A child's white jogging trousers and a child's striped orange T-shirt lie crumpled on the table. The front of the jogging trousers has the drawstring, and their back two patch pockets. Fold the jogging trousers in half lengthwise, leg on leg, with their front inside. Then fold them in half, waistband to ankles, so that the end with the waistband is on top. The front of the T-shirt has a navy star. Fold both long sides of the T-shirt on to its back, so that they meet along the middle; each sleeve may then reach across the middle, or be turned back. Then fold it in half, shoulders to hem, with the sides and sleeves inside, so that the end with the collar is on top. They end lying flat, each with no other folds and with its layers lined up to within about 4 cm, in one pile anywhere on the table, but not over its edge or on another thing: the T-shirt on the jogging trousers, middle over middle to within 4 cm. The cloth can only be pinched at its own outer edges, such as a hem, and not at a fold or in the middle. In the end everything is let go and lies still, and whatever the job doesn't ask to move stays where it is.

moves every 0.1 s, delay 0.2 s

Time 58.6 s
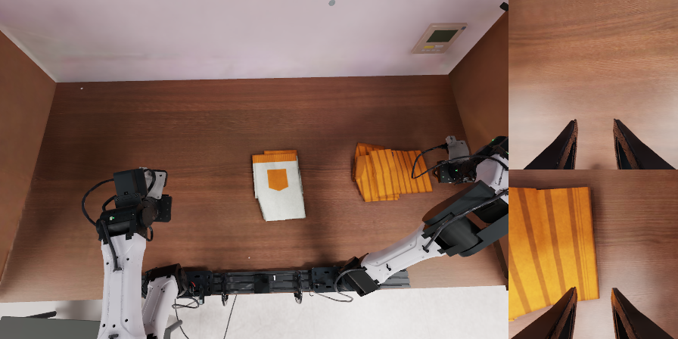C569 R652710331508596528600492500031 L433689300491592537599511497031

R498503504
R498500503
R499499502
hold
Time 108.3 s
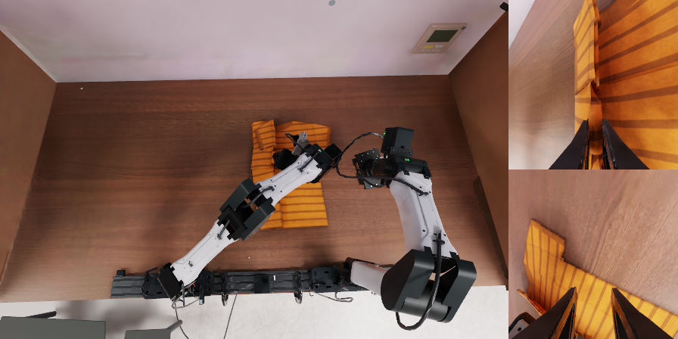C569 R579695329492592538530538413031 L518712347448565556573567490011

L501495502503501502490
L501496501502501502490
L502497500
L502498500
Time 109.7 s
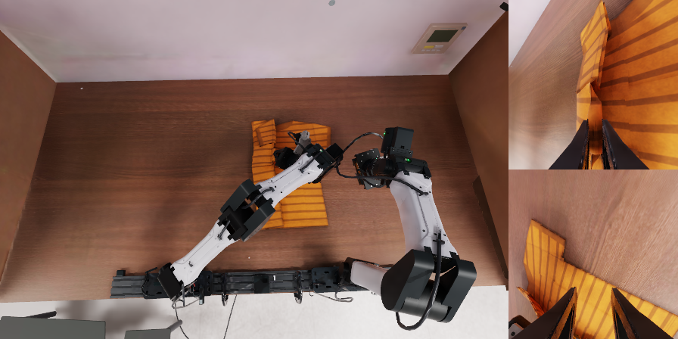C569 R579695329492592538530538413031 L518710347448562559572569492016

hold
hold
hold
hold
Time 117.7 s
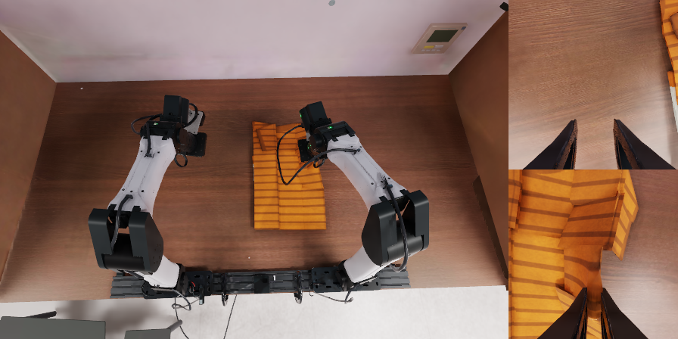C569 R544695344513594531598482513012 L457693346512594533599492485032

R460513506506504479490
R465523506508504476490
R474531507510502472490
R481535507512501468490
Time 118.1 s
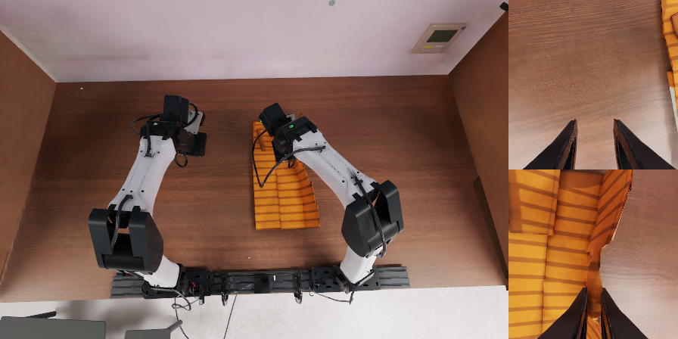C569 R529698344530589533592463515012 L457693346512594533599492485032

R489528508512500471490
R493521509513499475490
R496506510512500484490
R496497510510500491490
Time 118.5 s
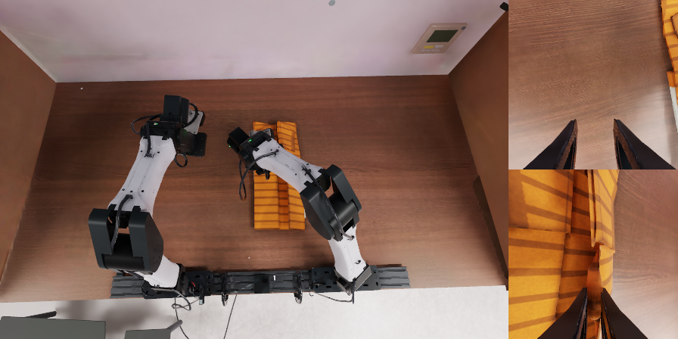C569 R524711343554575537576437516012 L457693346512594533599492485032

R496493509508500496490
R495494507507500498490
R495496505506500498490
R495497505505500498490
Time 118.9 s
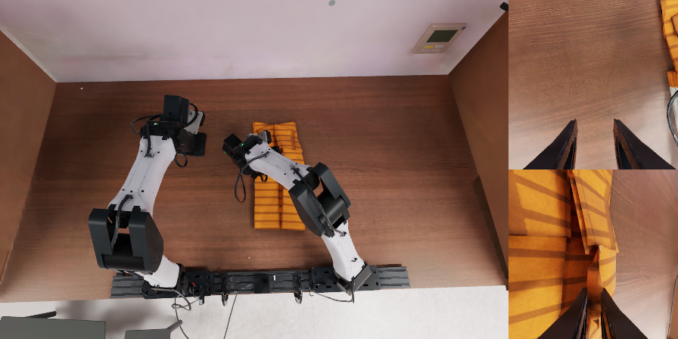C569 R524711344559570540572432513012 L457693346512594533599492485032

R495498504504499499490
R497500501
hold
hold
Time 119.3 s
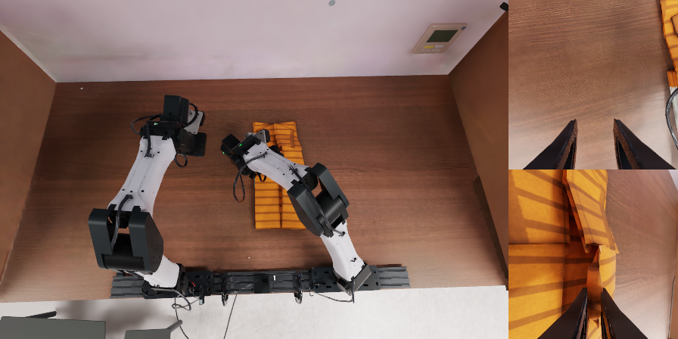C569 R523710345560567543571430510012 L457693346512594533599492485032

hold
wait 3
R501502499
R501502499
R501502499
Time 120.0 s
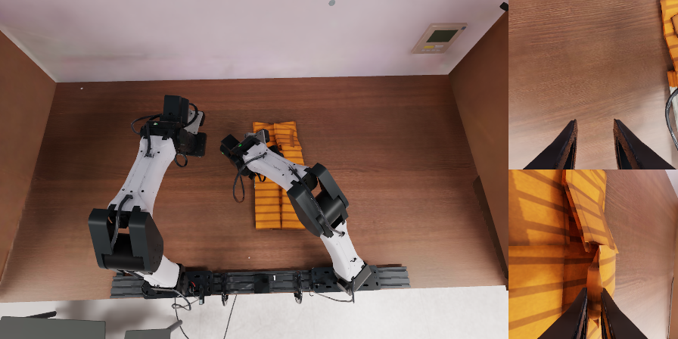C569 R523710345560567544571430509012 L457693346512594533599492485032

hold
hold
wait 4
R500500499499500500521
R501500499499500500521
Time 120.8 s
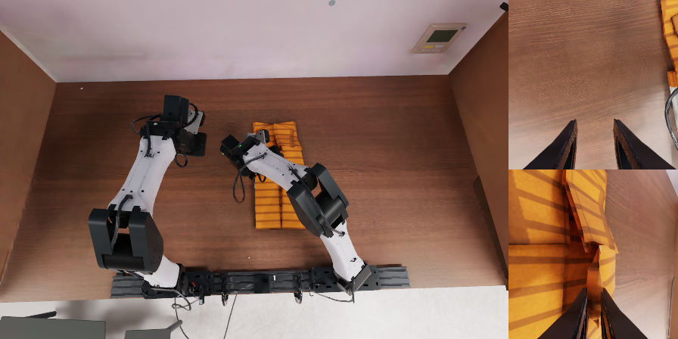C569 R523710345560567544571430510012 L457693346512594533599492485032

R500500500499500500516
hold
hold
hold
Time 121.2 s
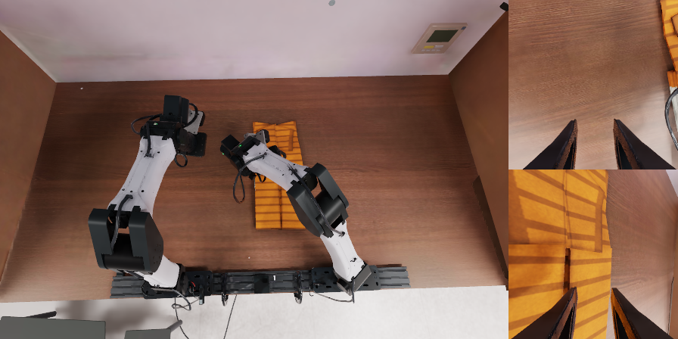C569 R523710345560567544571430510031 L457693346512594533599492485032

hold
hold
hold
hold
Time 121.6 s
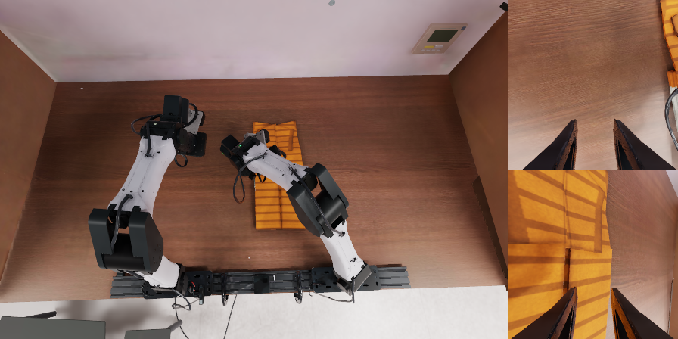C569 R523710345560567544571430510031 L457693346512594533599492485032

hold
hold
hold
hold
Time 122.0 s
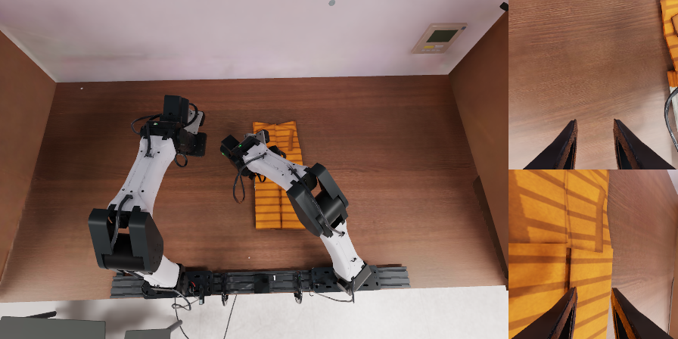C569 R523711345560567543571430510031 L457693346512594533599492485032

hold
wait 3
R495493496497495504500 L500500500498496498500
R489486492494490508500 L500500500497492496500
R491483499487480514500 L511504509494483491500
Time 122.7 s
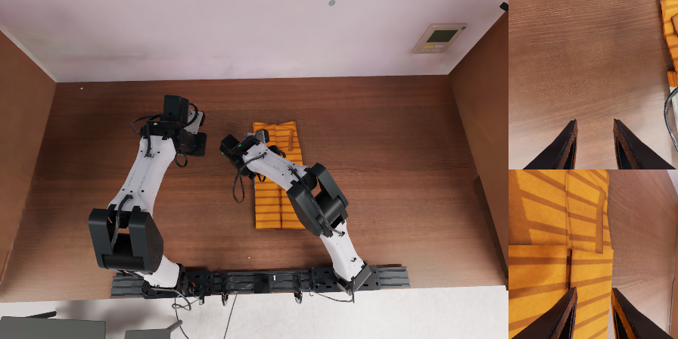C569 R523711345559568543571431511031 L457693346512594533599492486032

R494479508482472519500 L522508518491476488500
R503483520479464518500 L536514529488469483500
R513493526478459515500 L547522532486466480500
R514503529478453512500 L556524535484463477500
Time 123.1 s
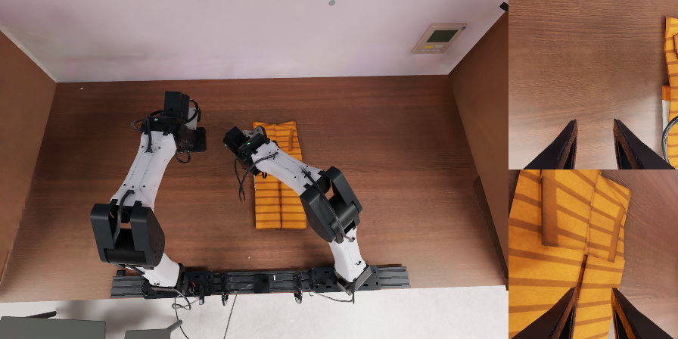C569 R520706350536582545578447533031 L459694351513594531598484508032

R511505529479449513500 L559524537484460476500
R505500534485446516500 L561522538483459474500
R500498540491445518500 L561521536481459473500
R498504537494445519500 L560521534480459472500
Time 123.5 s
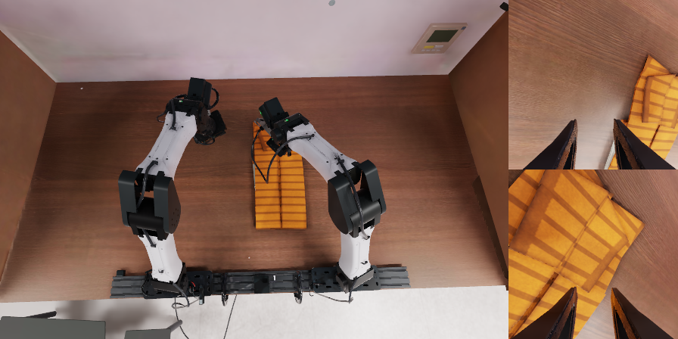C569 R529707363508593536563467570031 L475700364523594527583467545032

R497506533495445519500 L559521533479459471500
R497510532500445522500 L559525530477460471500
R496512535506447526500 L559529528475462470500
R495512527507454524500 L551529520476469474500
